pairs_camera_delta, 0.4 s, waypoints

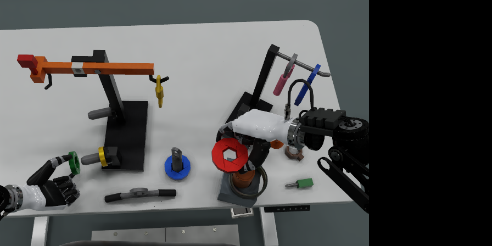R 102 71 758, -67 66 35, -55 -75 37, 77, tips -69 98 190, -71 191 201, -73 119 151, -92 124 140, -112 128 130. L -277 101 863, 40 -77 50, 5 56 82, 57, tips 48 102 185, 51 193 194, 53 127 144, 74 131 135, 95 135 126. Camera 894, 0 -44 -90

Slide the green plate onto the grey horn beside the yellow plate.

R: position x=+0 y=+0 z=+0 rotation rx=+0.0 ry=+0.1 rz=+0.0 grip=-46 thumb thumb_x=+0 thumb_y=+0 thumb_z=+0 index index_x=+0 index_y=+0 index_z=+0 | L: position x=+21 y=-5 z=+2 rotation rx=-0.1 ry=+0.1 rz=-0.1 grip=-45 thumb thumb_x=+0 thumb_y=+0 thumb_z=+0 index index_x=+0 index_y=+0 index_z=+0 ring ring_x=+0 ring_y=+0 ring_z=+0
